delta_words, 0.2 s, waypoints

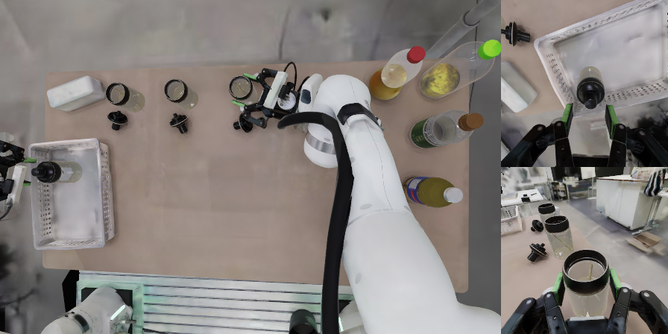R -130 780 206, -89 24 38, 39 -1 92, 63. L -643 682 -1, 0 100 0, -27 0 -96, 48. Camera 852, -14 99 1, 99 14 0

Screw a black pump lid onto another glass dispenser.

R up 28 tipaway 0 close 40 L right 36 down 1 away 11 ccw 1 tipright 2
